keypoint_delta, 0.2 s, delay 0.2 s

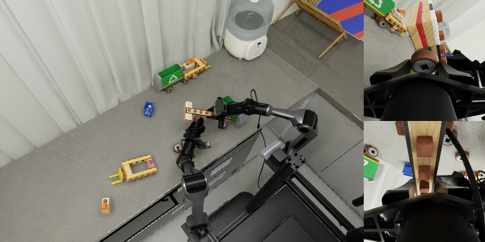R 144 1113 727, -76 63 14, -2 20 -98, 31. L 84 1129 690, 32 1 95, 55 -82 -18, 51. Camera 1302, 0 85 52, 100 0 0

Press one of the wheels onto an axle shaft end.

R501498505496501478497489540 L501505497484537505529471490
